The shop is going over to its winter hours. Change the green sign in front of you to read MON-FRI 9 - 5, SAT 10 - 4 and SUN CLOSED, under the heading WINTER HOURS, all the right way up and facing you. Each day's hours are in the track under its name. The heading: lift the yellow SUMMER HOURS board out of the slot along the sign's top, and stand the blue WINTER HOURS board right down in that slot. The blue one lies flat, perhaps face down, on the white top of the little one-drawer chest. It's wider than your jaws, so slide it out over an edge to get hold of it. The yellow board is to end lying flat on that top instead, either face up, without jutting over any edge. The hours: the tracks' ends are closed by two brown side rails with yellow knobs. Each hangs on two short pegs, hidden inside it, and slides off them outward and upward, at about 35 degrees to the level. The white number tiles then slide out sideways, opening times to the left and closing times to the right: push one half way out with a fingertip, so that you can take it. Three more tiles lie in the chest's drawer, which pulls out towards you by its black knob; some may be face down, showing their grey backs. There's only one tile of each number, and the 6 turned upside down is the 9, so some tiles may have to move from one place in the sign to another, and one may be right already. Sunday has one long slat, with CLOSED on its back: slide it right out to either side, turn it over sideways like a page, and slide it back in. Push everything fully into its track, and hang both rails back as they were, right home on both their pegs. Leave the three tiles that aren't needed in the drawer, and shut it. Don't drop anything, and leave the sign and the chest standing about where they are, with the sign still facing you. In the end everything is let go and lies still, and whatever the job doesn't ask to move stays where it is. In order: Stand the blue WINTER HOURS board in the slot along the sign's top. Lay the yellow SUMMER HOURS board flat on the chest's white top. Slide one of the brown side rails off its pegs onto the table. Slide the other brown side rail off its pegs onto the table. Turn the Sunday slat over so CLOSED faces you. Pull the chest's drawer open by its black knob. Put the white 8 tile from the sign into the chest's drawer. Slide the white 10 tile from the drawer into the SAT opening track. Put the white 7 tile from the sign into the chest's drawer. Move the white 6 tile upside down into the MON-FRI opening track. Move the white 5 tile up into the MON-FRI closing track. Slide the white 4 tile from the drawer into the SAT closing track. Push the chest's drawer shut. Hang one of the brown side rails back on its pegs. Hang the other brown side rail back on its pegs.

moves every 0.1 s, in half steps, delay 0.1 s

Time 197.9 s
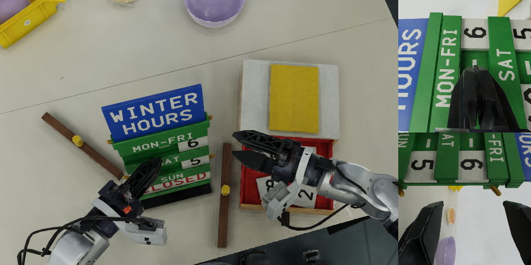C572 R518688306408509537498402518057e587675254 L487687300561511578509598480000e430696227

L522516536501498506500
L514518528
L512514519
L517508514
L524506512
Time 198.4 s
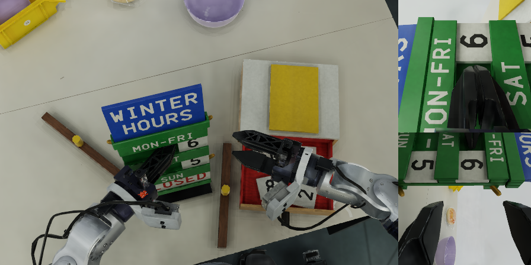C572 R518688306408509537498402518057e587675254 L492689305562512578507598480000e433698235

L526504510
L528504513
L526504510
L517504508
L504504507
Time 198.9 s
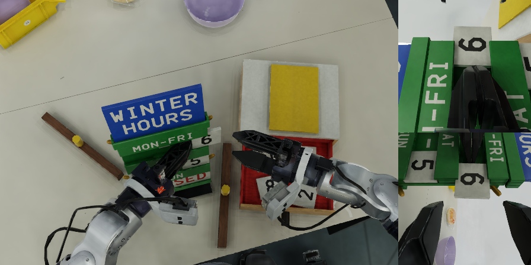C572 R518688306408509537498402518057e587675254 L498689307562512578506598480000e435700239

L494500499
L487498493
L480496483
L479490476
L483488475
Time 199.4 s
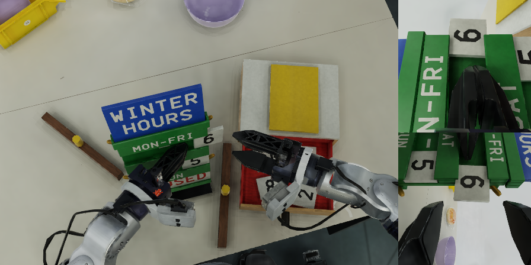C572 R518688306408509537498402518057e587675254 L494690305559514579505598478000e435700237

L489484479
L495488486e500508484
L495490488e503510486
L495492488
L491490487
